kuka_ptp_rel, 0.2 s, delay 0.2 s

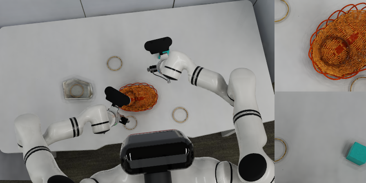R joints 64 102 -142 -59 51 59 54, 455 -93 112, 35 3 -94, 12 -99 1, 61. L joints -46 -97 155 94 -35 -60 -48, 281 91 64, 22 -16 -96, -58 -82 0, 16. Camera 17 49 1366, 27 -3 -96, -12 -99 0

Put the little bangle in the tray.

R: PTP_REL {A1 -0.11, A2 0.50, A3 0.08, A4 1.83, A5 0.23, A6 -1.08, A7 -1.20}
R: GRIP(62.0)
L: PTP_REL {A1 0.04, A2 -1.31, A3 0.37, A4 -1.99, A5 0.50, A6 0.89, A7 0.15}
L: GRIP(17.1)
